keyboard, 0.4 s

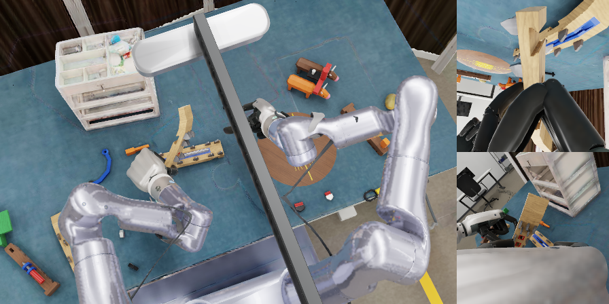R 5 1062 471, -93 35 5, 25 55 80, 53, tips -16 91 122, -32 131 144, -31 74 86, -43 74 67, -58 71 57. L -148 1144 397, 54 66 52, -77 14 63, 18, tips 18 97 113, 43 110 139, 34 77 77, 47 83 63, 62 81 51. Camera 1262, 0 94 35, 100 0 0

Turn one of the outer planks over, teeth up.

R> a24 f13 s8 k2 e11 j4 z6 L> d31 r13 w20 i3 q6 l10 x18
